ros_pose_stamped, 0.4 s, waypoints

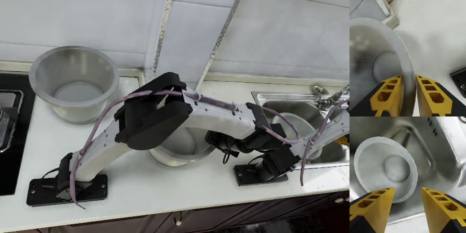R 127 -706 46, 21 5 -98, -58 -80 -16, 52. L 92 -118 120, 54 -6 -84, -44 -87 -22, 21. Camera -240 217 703, 56 -29 -78, -17 -96 23
right_pose: {position: {x: 0.1270, y: -0.7061, z: 0.0459}, orientation: {x: -0.944, y: 0.310, z: -0.093, w: 0.055}}
right_gripper: {position: 0.0517}
left_pose: {position: {x: 0.0919, y: -0.1175, z: 0.1198}, orientation: {x: -0.926, y: 0.249, z: -0.281, w: 0.041}}
left_gripper: {position: 0.0211}

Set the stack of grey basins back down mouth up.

right_pose: {position: {x: 0.1278, y: -0.6995, z: 0.0321}, orientation: {x: -0.942, y: 0.312, z: -0.094, w: 0.082}}
right_gripper: {position: 0.0527}
left_pose: {position: {x: 0.0919, y: -0.1184, z: 0.1108}, orientation: {x: -0.924, y: 0.249, z: -0.286, w: 0.044}}
left_gripper: {position: 0.0000}
